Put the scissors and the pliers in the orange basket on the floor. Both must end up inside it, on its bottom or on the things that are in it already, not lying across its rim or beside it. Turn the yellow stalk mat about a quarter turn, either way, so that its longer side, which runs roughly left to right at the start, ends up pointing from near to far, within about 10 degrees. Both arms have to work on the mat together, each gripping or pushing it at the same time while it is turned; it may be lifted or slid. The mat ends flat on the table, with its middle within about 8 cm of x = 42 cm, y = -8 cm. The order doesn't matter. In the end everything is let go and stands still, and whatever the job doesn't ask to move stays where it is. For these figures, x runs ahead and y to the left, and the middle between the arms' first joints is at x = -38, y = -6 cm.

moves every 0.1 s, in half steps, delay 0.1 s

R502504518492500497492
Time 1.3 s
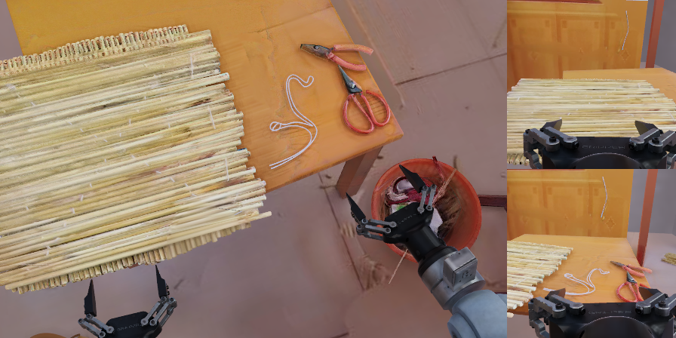C570 R549739331455528584587496548104e622714185 L447738291478527594597500523104e492715134

R502510535485502494492
R504504563480504490481e515542597
R503508578473504488485e515548631
R502506586473502486476
R502508586473504486483
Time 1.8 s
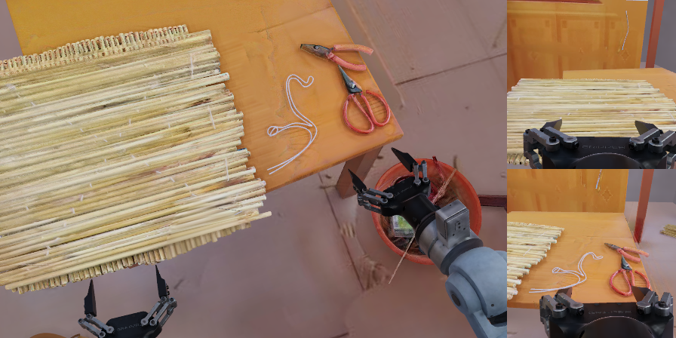C570 R550743343459548578589500546083e626720207 L447738291478527594597500523104e492715134

R507516584471502481476e649380771
R507524584467502479484e596366755
R519526592468504477479e549370725
R525522594472506479486e512380686
R519526586482504485491
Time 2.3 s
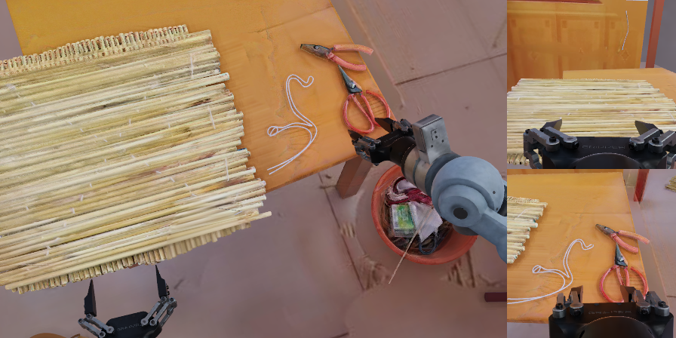C570 R550749360468572561590502545051e648700260 L447738291478527594597500523104e492715134

R513534575490502492500
R508536552491502497500
R508526537495502496500e487478536
R504512518
R504504506
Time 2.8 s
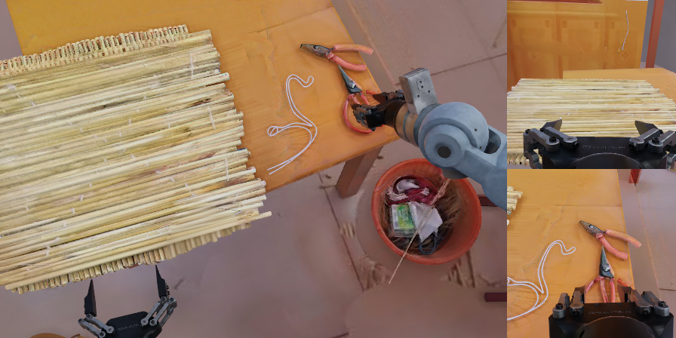C570 R551755374473579556590500543046e644690277 L447738291478527594597500523104e492715134

hold
R503498503
R503498503
R503500503
hold
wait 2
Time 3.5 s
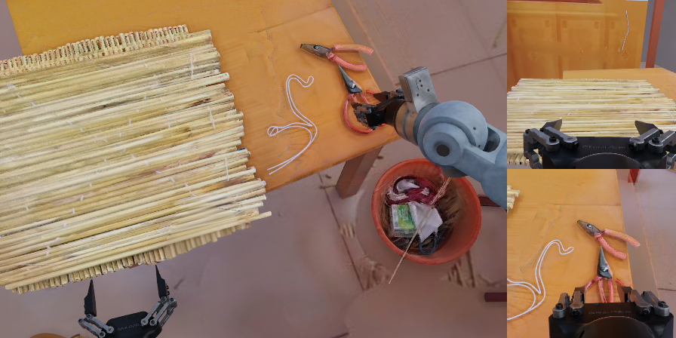C570 R552755374473579556590500543046e644689278 L447738291478527594597500523104e492715134

hold
R504504501499496502500
R506508502499492502500
R513512505499494497500
R508514501499496497500e509464516
R504514500500496500500e510458519
R508512503
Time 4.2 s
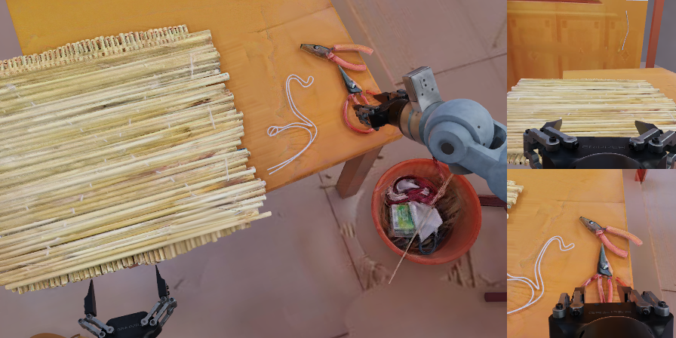C570 R553758375470579554588501547046e646685279 L447738291478527594597500523104e492715134

R504514501
R502514501
R498514499e500478513
R497518497e500474517
R502514501
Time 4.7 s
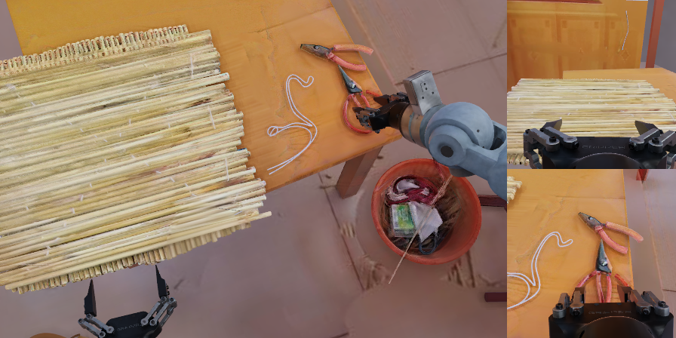C570 R553761375470579554588501548046e647681281 L447738291478527594597500523104e492715134

R502512501
R501514498
R496516499
R497518497e496488511
R497518497e497484514
